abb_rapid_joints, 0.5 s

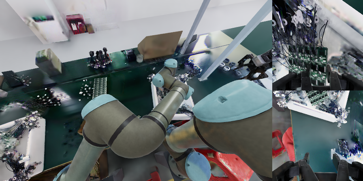R joints 15 -90 90 -95 -78 22, 317 -696 339, 23 -2 -97, 97 -9 23, 58. L joints 30 -43 63 -108 -104 11, 443 -379 53, -22 -8 -97, 91 34 -24, 36. Camera 151 -2 779, 49 -18 -85, -33 -94 0
T_ROB_R: MoveAbsJ [15.4,-89.8,89.6,-95.0,-78.3,21.6], vmax, fine, tool0;
T_ROB_R: g_MoveTo 57.5;
T_ROB_L: MoveAbsJ [30.0,-43.0,63.4,-108.4,-104.3,10.6], vmax, fine, tool0;
T_ROB_L: g_MoveTo 36.3;

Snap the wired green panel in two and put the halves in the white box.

T_ROB_R: g_MoveTo 58.2;
T_ROB_L: MoveAbsJ [30.0,-43.8,62.1,-106.2,-104.5,10.8], vmax, fine, tool0;
T_ROB_L: g_MoveTo 56.4;
